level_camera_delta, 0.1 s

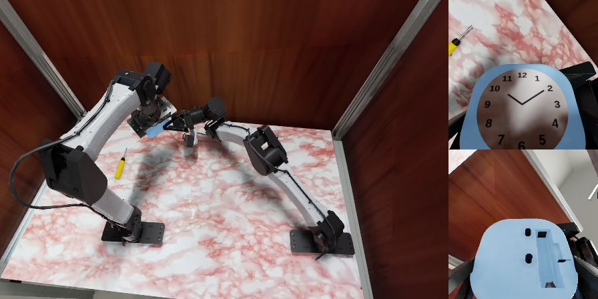R -209 660 523, -87 -14 -47, 44 -64 -63, 89. L -232 633 512, -14 94 30, 73 -10 67, 94. Camera 849, 0 84 54, 100 0 0

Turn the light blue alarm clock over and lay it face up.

R496498499503501504495 L496498496503500506493
